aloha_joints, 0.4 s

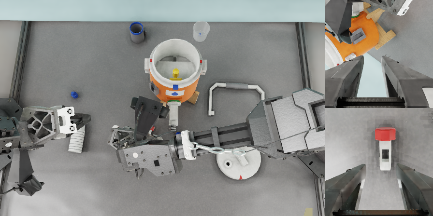R joints 12 45 -22 -22 77 122, -7 42 33, 36 -7 -93, -28 -96 -4, 32. L joints -22 -34 45 43 49 43, -6 158 225, 28 -67 -68, 4 72 -70, 19. Camera -145 -12 810, 28 1 -96, 2 -100 0
[-0.379, -0.588, 0.790, 0.752, 0.861, 0.750, 0.29, 0.205, 0.793, -0.376, -0.381, 1.338, 2.137, 0.49]

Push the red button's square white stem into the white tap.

[-0.379, -0.588, 0.790, 0.752, 0.861, 0.750, 0.28, 0.197, 0.821, -0.372, -0.377, 1.342, 2.134, 0.47]
